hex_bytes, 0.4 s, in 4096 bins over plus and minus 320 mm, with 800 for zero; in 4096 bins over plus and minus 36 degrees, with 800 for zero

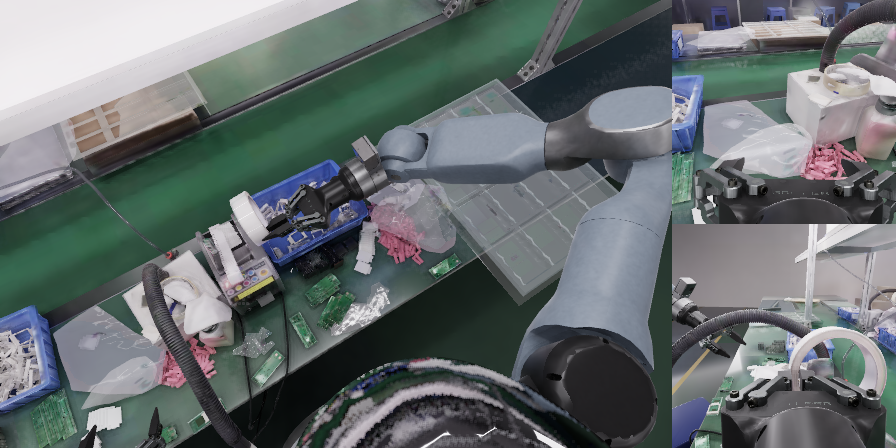R -129 691 316, -86 19 -48, -49 1 87, 9. L -366 801 20, -21 56 80, 96 -2 27, 103. Camera 918, 0 90 44, 100 0 0

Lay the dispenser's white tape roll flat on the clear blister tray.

8A084164E80C4AD816FFF800800800800800800000
